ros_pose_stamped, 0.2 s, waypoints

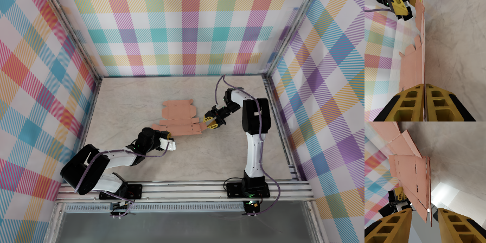R 340 -130 75, -32 81 -48, -45 -58 -68, 33. L 269 74 82, 60 -63 -49, -65 -3 -76, 1. Camera -162 0 963, 50 0 -86, -1 -100 -1
right_pose: {position: {x: 0.3396, y: -0.1297, z: 0.0746}, orientation: {x: -0.851, y: 0.133, z: 0.258, w: 0.438}}
right_gripper: {position: 0.0327}
left_pose: {position: {x: 0.2689, y: 0.0744, z: 0.0816}, orientation: {x: -0.515, y: 0.694, z: -0.499, w: 0.062}}
left_gripper: {position: 0.0014}

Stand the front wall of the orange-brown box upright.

right_pose: {position: {x: 0.3350, y: -0.1420, z: 0.0826}, orientation: {x: -0.850, y: 0.140, z: 0.275, w: 0.428}}
right_gripper: {position: 0.0328}
left_pose: {position: {x: 0.2689, y: 0.0744, z: 0.0816}, orientation: {x: -0.514, y: 0.695, z: -0.499, w: 0.062}}
left_gripper: {position: 0.0000}
